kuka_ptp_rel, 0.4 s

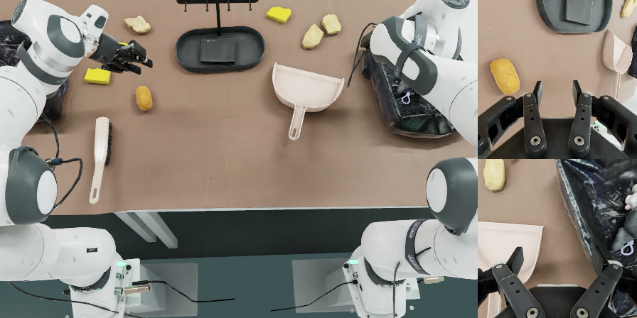R joints -7 -9 4 -132 11 136 5, 549 -408 171, 25 11 -96, -23 -96 -17, 87. L joints -1 -7 -5 -129 -47 122 21, 523 259 171, 10 -61 -79, 2 -79 61, 47. Camera -143 7 1163, 36 -1 -93, -2 -100 1

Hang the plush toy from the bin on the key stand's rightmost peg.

R: PTP_REL {A1 -3.33, A2 -0.21, A3 -1.35, A4 -1.53, A5 -6.27, A6 2.17, A7 1.48}
R: GRIP(87.6)
L: GRIP(46.4)
